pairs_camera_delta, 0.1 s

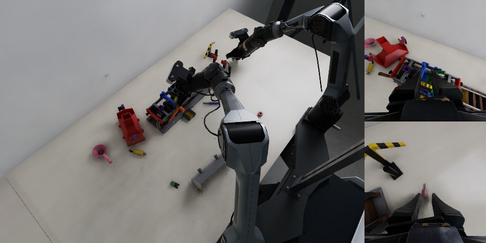R 269 -320 1101, -17 7 98, 93 -32 18, 28. L -36 -119 844, -64 9 76, 34 -86 38, 23. Camera 797, 0 -52 -85

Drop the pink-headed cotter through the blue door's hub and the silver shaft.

R: position x=-6 y=-2 z=+5 rotation rx=+0.6 ry=-1.2 rz=+0.3 grip=-1 | L: grip=+1
